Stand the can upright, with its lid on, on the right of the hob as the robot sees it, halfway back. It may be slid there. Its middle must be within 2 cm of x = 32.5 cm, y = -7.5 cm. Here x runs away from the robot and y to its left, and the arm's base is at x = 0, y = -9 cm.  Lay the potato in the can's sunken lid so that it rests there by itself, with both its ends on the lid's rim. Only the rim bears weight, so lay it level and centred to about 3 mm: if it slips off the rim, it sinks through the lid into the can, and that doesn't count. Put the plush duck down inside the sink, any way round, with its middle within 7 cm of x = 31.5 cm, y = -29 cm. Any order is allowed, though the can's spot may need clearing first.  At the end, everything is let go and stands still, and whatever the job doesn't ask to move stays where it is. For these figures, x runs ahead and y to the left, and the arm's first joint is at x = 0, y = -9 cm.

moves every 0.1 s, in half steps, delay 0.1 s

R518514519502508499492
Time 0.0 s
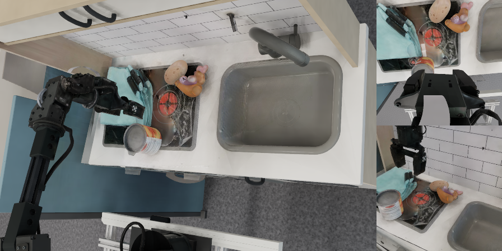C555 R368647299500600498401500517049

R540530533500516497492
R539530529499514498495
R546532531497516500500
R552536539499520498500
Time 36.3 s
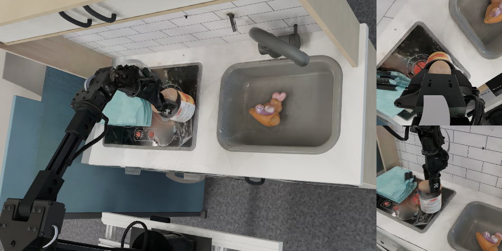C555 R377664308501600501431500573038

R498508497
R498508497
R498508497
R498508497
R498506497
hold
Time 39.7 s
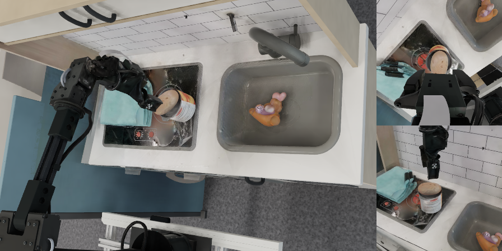C555 R376651307501600499431501572048

hold
hold
hold
hold
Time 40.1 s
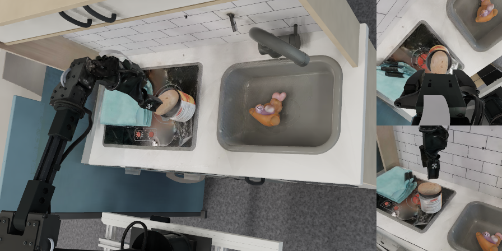C555 R376651307501600499431501572048

hold
hold
hold
hold
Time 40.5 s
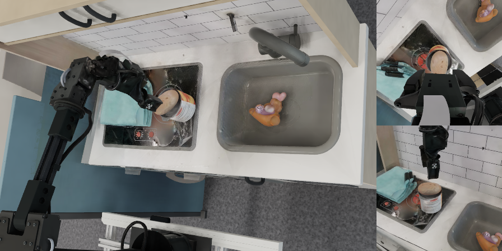C555 R376651307501600499431501572048

done
